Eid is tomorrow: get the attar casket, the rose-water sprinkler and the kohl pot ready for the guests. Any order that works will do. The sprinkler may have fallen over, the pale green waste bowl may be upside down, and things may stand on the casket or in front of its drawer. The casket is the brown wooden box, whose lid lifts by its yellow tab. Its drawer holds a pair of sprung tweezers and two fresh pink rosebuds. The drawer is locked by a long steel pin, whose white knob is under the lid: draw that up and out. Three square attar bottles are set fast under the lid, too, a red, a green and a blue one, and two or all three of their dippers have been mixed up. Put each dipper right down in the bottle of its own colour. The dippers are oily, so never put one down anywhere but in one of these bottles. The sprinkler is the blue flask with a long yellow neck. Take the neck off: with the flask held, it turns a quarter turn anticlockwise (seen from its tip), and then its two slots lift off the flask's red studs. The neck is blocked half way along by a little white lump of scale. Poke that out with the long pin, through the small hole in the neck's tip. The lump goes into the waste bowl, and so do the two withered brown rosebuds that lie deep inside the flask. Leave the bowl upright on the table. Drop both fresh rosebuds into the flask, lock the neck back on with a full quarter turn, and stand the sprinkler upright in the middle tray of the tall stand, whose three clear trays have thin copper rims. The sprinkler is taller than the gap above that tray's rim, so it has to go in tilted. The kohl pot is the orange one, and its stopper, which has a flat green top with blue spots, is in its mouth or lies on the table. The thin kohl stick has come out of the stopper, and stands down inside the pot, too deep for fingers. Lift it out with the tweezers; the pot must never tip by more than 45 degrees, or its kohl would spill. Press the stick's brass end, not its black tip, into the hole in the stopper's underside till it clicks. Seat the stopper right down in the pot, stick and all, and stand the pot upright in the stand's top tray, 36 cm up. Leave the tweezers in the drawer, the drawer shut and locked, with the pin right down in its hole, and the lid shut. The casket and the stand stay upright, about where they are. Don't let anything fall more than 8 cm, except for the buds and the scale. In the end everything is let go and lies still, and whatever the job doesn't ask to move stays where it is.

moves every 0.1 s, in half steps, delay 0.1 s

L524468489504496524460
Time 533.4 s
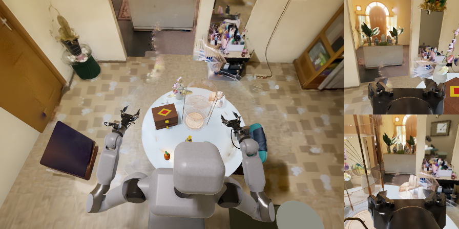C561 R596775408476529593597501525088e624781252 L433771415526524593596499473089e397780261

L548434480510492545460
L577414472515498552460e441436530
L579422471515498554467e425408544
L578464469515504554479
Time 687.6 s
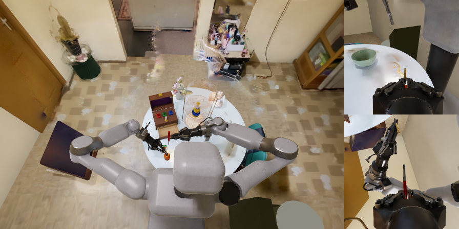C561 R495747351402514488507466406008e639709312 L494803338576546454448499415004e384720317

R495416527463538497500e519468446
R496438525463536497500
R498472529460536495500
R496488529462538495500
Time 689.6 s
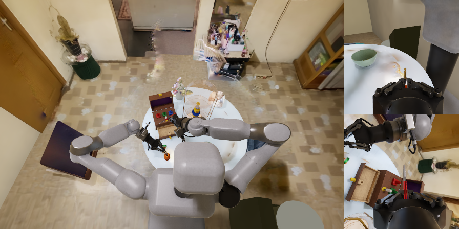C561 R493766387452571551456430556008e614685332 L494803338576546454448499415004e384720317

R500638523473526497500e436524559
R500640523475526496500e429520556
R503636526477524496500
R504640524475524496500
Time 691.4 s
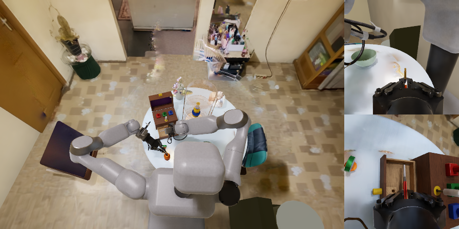C561 R492822395470588536474456586008e585700353 L494803338576546454448499415004e384720317

R502518499
R501518497e478492504
R502516499e475488503
R503510501
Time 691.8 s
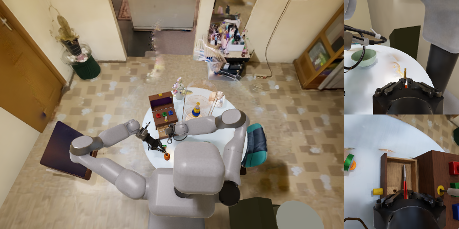C561 R492825394469588535473456586008e583700354 L494803338576546454448499415004e384720317

R503506503
hold
hold
hold
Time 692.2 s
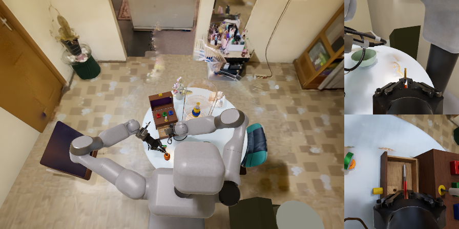C561 R493825395470588536474456586008e582699354 L494803338576546454448499415004e384720317

hold
R500502500498500501514
R500500500498500501513
R502500499500502500510
R502502495
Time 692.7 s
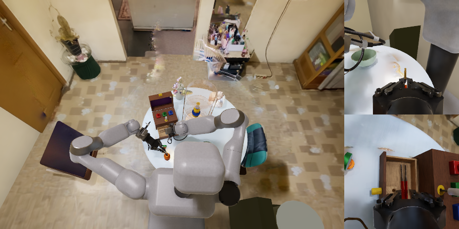C561 R492825395469588536474456586020e582699354 L494803338576546454448499415004e384720317

R500502494
R500502494
R501502496
R501502496
R501502496
R508480487
R515456476500498500500
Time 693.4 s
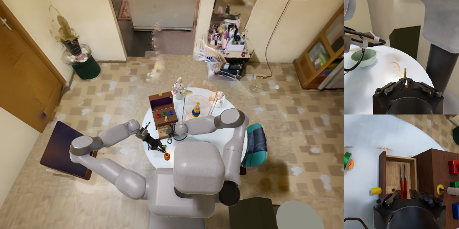C561 R493824394470588536475457586020e584697353 L494803338576546454448499415004e384720317

R517432453498498505500
R518420438495500508500e543426459
R507452436483504523500e555460463
R495486444475508537500
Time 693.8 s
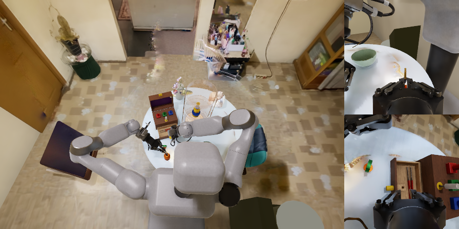C561 R495812381461588529478461589021e594691347 L494803338576546454448499415004e384720317

R502512448469512539500
R497512446470512541500
R498510448470512541500
R498512448468512539500
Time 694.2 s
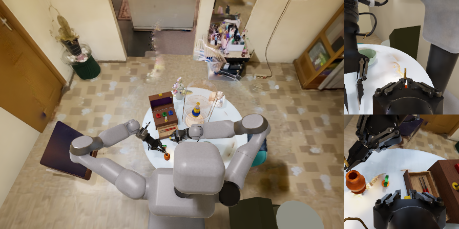C561 R494814368438578512494480598021e609700342 L494803338576546454448499415004e384720317

R497512450468510539500
R500512453470512541500
R505510479483510523500
R504508501495504504500
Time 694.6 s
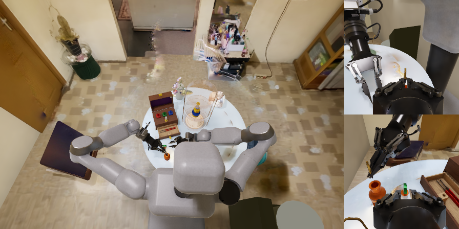C561 R494817357421561501503501600021e619711338 L494803338576546454448499415004e384720317

R499496515
R501496515
R501498515
R501498515
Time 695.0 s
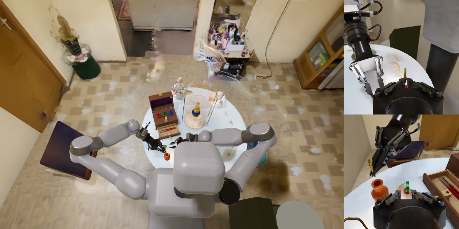C561 R494817358421561501503501600021e620712337 L494803338576546454448499415004e384720317

R500498511
R499498504
hold
hold
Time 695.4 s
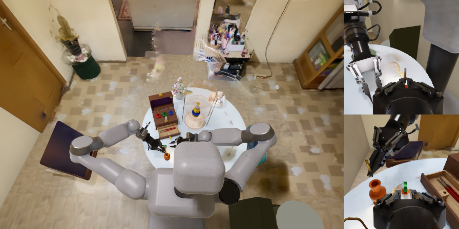C561 R494816359421561502503500600021e619713338 L494803338576546454448499415004e384720317

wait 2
R488512502500496500505
R476522504500494500505
R482516504
R486514503
R482516502
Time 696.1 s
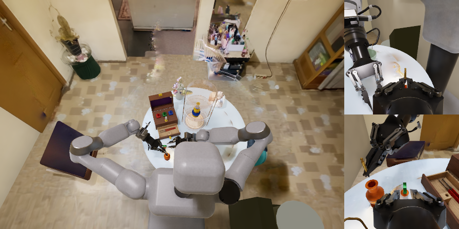C561 R490819360421562501501500600025e616714341 L494803338576546454448499415004e384720317

R478516499500498500500
R487510500
R492508501
R492508501
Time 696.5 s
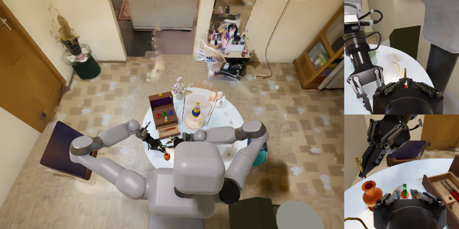C561 R487822360421562500500499600025e613716343 L494803338576546454448499415004e384720317

R487510500
R487510500
R489510498
R491506499
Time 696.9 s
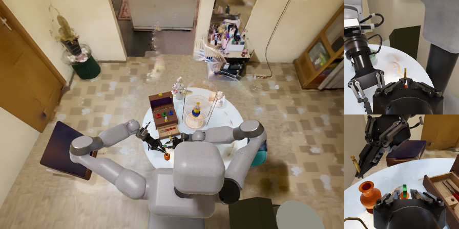C561 R485824360421562500500499600025e611718345 L494803338576546454448499415004e384720317

R496504499
hold
hold
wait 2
R500500500500500500474
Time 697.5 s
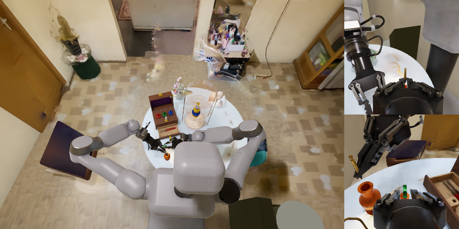C561 R484824360421562500500500600025e610718345 L494803338576546454448499415004e384720317

R500500500500500500474
R500500500500500500484
R500500500500500500492
R500500500500500500492
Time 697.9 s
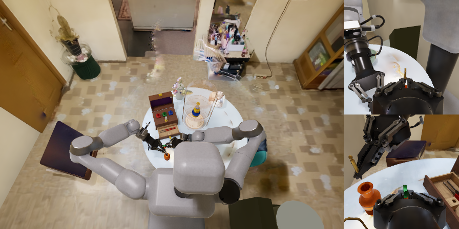C561 R484824360421562500500499600009e611717344 L494803338576546454448499415004e384720317

R500500500500500500492
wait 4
R500476500
R503452501
R515412529499514503492 L499504532498478501496
R529388551498526501492 L497506563499454503496
R537382565498532501492 L494508570499446503496
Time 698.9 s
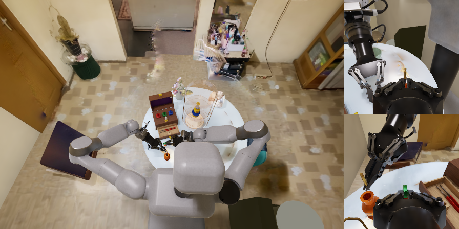C561 R488810366422562507510502599009e616710340 L493804346582547467463499407004e382720313

R539386567498534501492 L498506565498448501496
R551406582496542501492 L500506566498448501496
R555418593496548501492 L498506565496448501496
R535456555498528501492 L500506564496448501496
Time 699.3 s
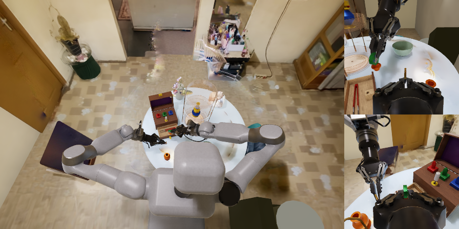C561 R498791383428563528540505591009e625702330 L492805362587549500502498400004e378721302

R507480514502506499492 L500506564498448501496e488514460
L500506559498450501496e491516469
L502504563498450501496
L502504563498448501496
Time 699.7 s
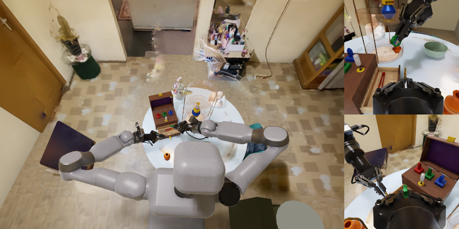C561 R499789384429563531543505590009e627701328 L491807377580550533540498408004e376723297

L504504563498448501496
L508502529497474499496
L513498500
hold
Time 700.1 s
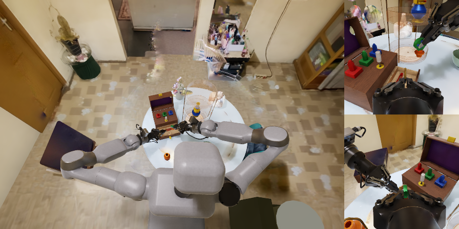C561 R499789384428563531543505590009e627701328 L491808385570551550559497419004e377724299

hold
hold
R482500504499500503492
R468500505
R476502504
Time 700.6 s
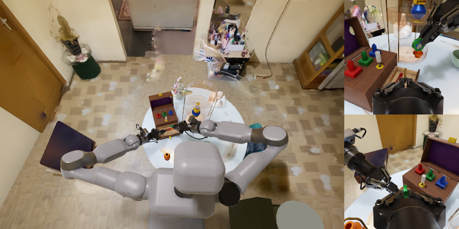C561 R496788385428562530542505590009e626701329 L491808385570551550559497419004e377724299

R481502505499500503492
R479502508498500505492
R477500506
R487500505
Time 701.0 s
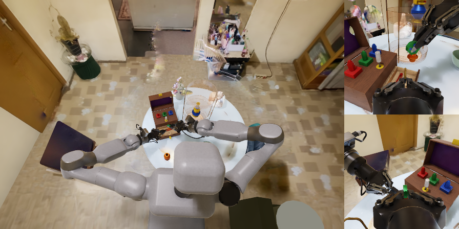C561 R492789385427561529542507590009e623702333 L491808385570551550559497419004e377724299

R489500504
R489504504499502503492
R486504503
R487504505
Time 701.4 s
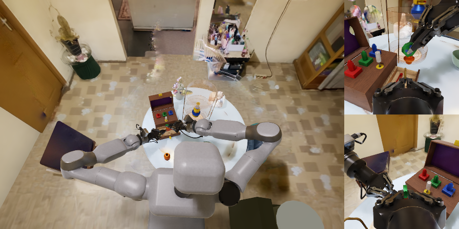C561 R490789386426561529542508590009e621702335 L491808385570551550559497419004e377724299

R485502505
R491500503
hold
hold
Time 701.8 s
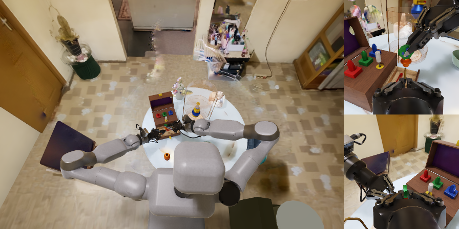C561 R488789386426560529542508590009e619703336 L491808385570551550559497419004e377724299

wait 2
R501504502
R500508500
R500510500501500502492
R501512497
R504514499
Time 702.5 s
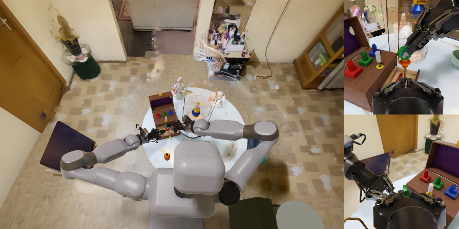C561 R487790386425559530542508590009e619704336 L491808385570551550559497419004e377724299

R502512499
R502512499
R502514499
R502514499
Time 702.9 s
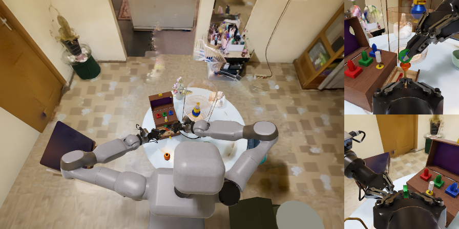C561 R487792386425559530543508590009e619705337 L491808385570551550559497420004e377724299

R501514497
R499512498
R499512498
R501514497
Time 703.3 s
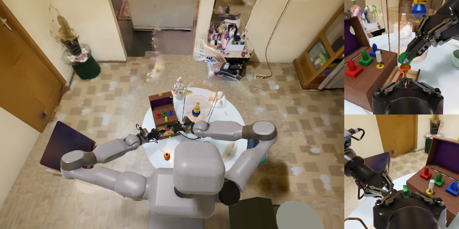C561 R487793386425559530543508590009e619706337 L491808385570551550559497420004e377724299

R503516497
R503516497
R501514497
R503516497
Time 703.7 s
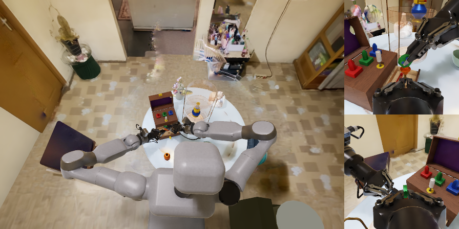C561 R487795386425559530542508590009e618707338 L491808385570551550559497420004e377724299

R505518496
R505516496 L502496499
R505514496 L502496499
R507514495 L504496499
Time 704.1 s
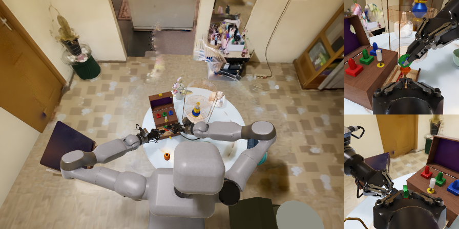C561 R487795386425558530542508590009e618707338 L490809385570551550560497420004e377724299

R507514495 L504496499
R507514495 L504496499
R507514495 L502496499
R507514495 L502496499
R508514497
R508514497 L503498501502500499540
R508514497 L503498501502500499540
R505510496 L496506499499500503536
L489510504499498503517
L491510503499498503506
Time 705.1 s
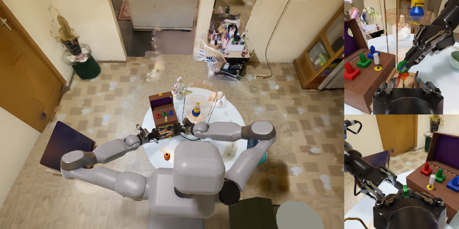C561 R488797386426560530543508590009e618707338 L492807385571550549558497419046e377724299

L492508503
L496506499
L497504499
hold
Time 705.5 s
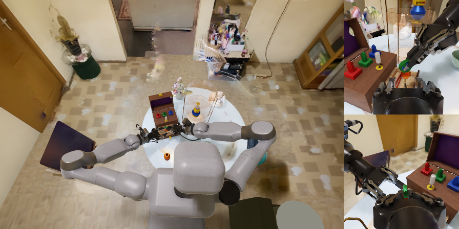C561 R488797385425560530543508590009e619706337 L491808385570551550559497419047e376723296

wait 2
R508480482502488499492 L476488485
R519460463504478499492 L451474471
R535470443506466498492 L453474428501520502500
R542492423506456498492 L466482389501540504500
R549506418504456499492 L471494374501550504500
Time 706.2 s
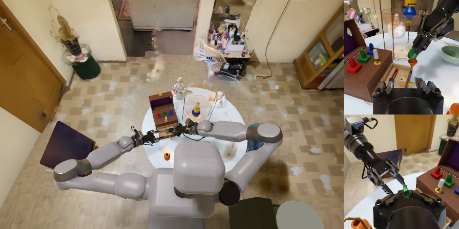C561 R493792373421560512518504598009e624703332 L483805370576552538546498411047e374721283

R547502419506456498492 L479498372503554503500
R545502420506454498492 L478508374504556505500
R545500420506454498492 L478514374504556505500
R546502422506454498492 L487510428503532503500
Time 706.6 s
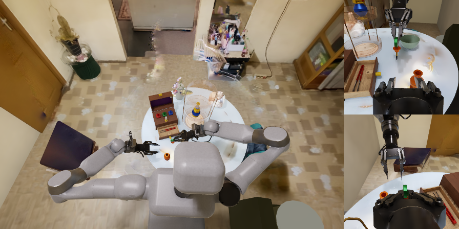C561 R502793354422561487483500599009e628700326 L479806342584554505505501400047e374720272

R546500422506454498492 L496502482500506500500
R527500458504474499492
R510500492
hold
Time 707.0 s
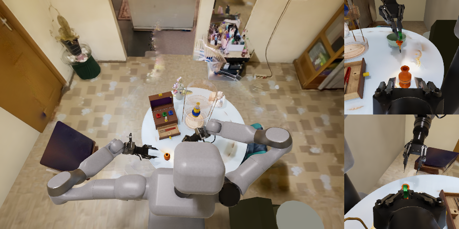C561 R507793344427562472463498593009e629699325 L478806340584555503503501400047e374720271

hold
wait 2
R480500497
R459500492498500501492
R444498482
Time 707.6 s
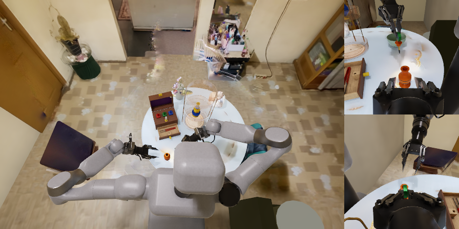C561 R504793344426562473464498593009e627699327 L478806340584554503503500400047e374720271

R445498484497500503492
R451496484
R458500485
R464498488
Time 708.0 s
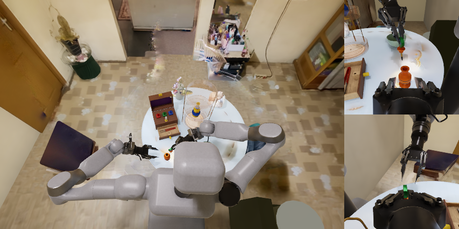C561 R494792342425561473464498593009e622699332 L478806340584554503503500400047e374720271

R470500488
R479508490
R485516493
R492524496
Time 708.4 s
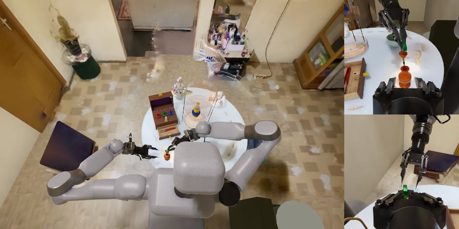C561 R490794340425561472464499593009e619700336 L478806340584554503503500400047e374720271

R497526497
R499518498
R499516498
R499516498
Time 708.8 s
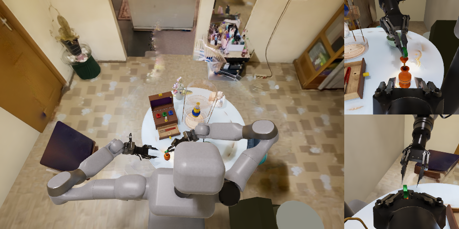C561 R490797340425561472464498593009e618702337 L478806340584554503503500400047e374720271

R501518496
R499510496
R499512498
R499514498
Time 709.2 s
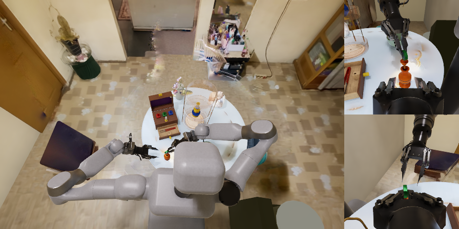C561 R490800340425561472464498593009e617703338 L478806340584554503503500400047e374720271

R499516498
R499514496
R499508498
R499504498
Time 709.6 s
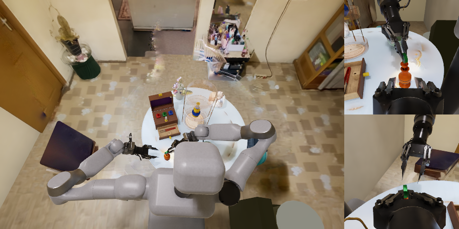C561 R490802340425561472464499593009e617705339 L478806340584554503503500400047e374720271

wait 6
R500504500
R501510502497502499492
R503512501
R501512502
